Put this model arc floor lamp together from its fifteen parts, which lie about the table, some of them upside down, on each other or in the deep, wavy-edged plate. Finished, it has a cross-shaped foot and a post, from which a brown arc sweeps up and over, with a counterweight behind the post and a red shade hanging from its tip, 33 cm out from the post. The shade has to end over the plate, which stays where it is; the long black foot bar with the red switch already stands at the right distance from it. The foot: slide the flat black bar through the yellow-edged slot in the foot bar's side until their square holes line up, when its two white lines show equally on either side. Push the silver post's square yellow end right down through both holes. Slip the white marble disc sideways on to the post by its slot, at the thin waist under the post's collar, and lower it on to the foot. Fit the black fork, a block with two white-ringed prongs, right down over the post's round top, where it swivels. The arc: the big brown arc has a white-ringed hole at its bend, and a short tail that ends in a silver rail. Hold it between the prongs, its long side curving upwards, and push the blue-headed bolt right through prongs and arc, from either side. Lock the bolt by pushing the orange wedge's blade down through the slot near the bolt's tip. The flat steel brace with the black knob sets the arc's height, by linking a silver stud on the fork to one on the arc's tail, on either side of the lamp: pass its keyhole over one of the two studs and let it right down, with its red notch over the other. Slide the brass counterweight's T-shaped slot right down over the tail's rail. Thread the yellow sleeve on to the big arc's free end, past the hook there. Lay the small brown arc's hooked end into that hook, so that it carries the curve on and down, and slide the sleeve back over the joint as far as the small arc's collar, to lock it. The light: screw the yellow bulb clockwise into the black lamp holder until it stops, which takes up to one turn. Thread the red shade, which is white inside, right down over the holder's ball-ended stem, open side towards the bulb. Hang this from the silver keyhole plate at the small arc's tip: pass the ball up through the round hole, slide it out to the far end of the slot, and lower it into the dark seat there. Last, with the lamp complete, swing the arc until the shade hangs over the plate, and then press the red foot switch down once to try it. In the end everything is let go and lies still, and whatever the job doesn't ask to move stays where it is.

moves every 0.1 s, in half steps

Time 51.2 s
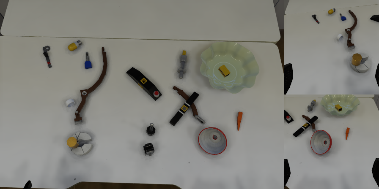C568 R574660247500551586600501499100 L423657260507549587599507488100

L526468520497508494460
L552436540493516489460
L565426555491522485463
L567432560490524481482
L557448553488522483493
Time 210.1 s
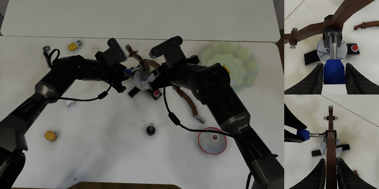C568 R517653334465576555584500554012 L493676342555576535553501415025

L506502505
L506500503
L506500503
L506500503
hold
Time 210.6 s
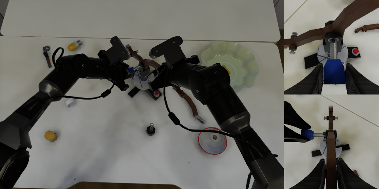C568 R517653334465576555584500554012 L494676343555575535553501415025

hold
L496502496
L496500496
L496500496
L496502496
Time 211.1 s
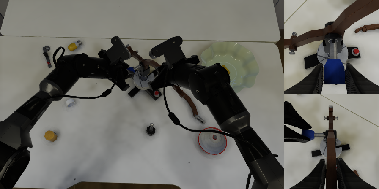C568 R517653334465576555584500554012 L495676343555576535553501415025

L498502498
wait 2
L500500500500500502509
L504500502
L506500503
L508500505
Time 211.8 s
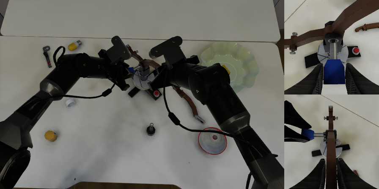C568 R517653334465576555584500554012 L495676343554577535553501415025

L513502507
L513502509
L515502509500498498500
L513502509
L511502507
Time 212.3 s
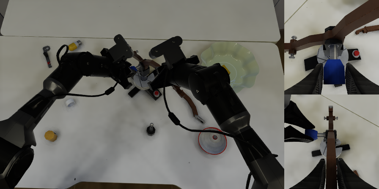C568 R517653334465576555584500554012 L496676344554577535553501415025

L506502503
L504502504
L504502504
L504502504
L504502502
hold
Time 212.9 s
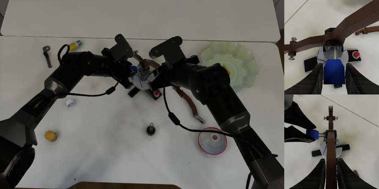C568 R517653334465576555584500554012 L497676345554576535554501416025

hold
L506500503
L509500507
L511500509500500502500
L511500507
L508500505498500502500
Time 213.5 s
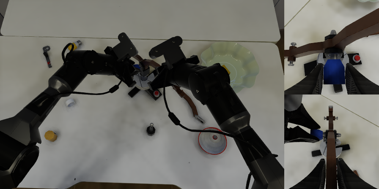C568 R517653334465576555584500554012 L499676346554576536554501416025

L506500505496500502500
L508500505
L508500505496500504500
L506500505
L508500505
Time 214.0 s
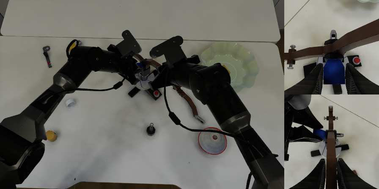C568 R517653334466576555585499553012 L501676348552578534554501416025

L506500505
L504500504
L504502504
L504502504
L504500504
L504502504
L504502504
L504500504
L504500504
L504500504
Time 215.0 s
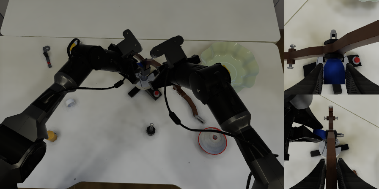C568 R518653334466576555585499553012 L501676348552579533553500416025

hold
hold
hold
L502500502500500500514
L502500502500500500514
L498500498500500502508
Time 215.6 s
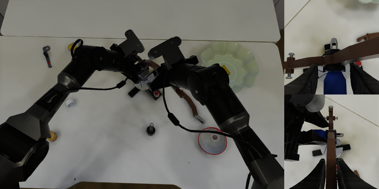C568 R516653333465576555584499554012 L503677349552578534554501416038

R506500503 L492494495
R506500503 L490492495
R506500503 L492492495
R504500504 L492492495
L494494495
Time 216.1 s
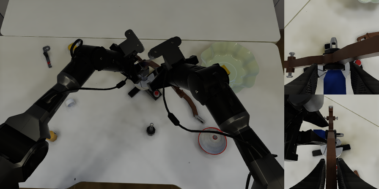C568 R516653333465576555584499554012 L503676348552578534554502416038

L494498497
L496502498
hold
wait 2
L481480492
L463458485
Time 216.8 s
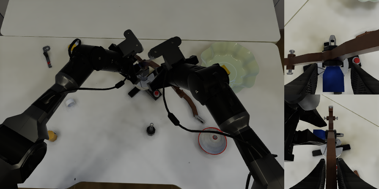C568 R516653333465576555584499554012 L501674347551579534554501416038

L448438480
L463454487
L454480504500494500500
L442504521500486498500
L430512530498482498500
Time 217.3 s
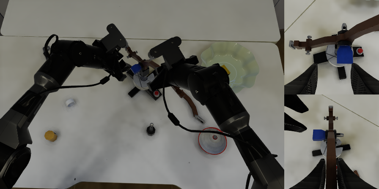C568 R516653333465576555584499554012 L489668347549579536558501419038

L423512541500480498500
L426510545502482498500
L428512544502482498500
L453508532502488498500
L453514532502488498500
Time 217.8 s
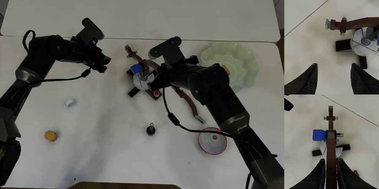C568 R516653334465576555584499554012 L474670354544580541568500427038

L447520535500488498500
L437528540498486498500
L453524532498488498500
L452524530498488498500
L447524533500488498500
